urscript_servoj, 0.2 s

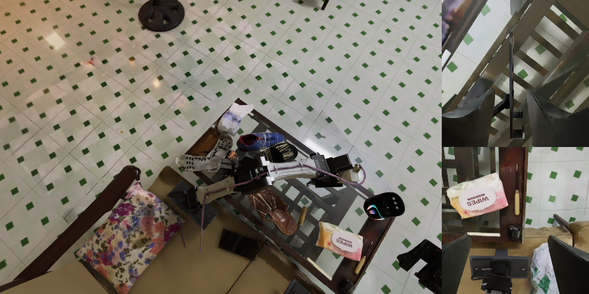R joints -11 85 110 -87 -6 -11, 274 -353 404, 49 0 -87, 1 -100 1, 87. L joints -39 137 120 -42 9 11, 426 -57 155, 31 -45 -84, -80 -60 3, 36. Camera -28 130 1164, 27 23 -93, 65 -76 0
servoj([-0.1988, 1.4768, 1.9214, -1.5117, -0.0967, -0.1851]) # right
rq_move(0) # right
servoj([-0.6747, 2.3864, 2.0990, -0.7267, 0.1642, 0.1949]) # left
rq_move(149) # left

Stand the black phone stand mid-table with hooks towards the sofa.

servoj([-0.6740, 2.3870, 2.1059, -0.7357, 0.1603, 0.1850]) # left
rq_move(151) # left
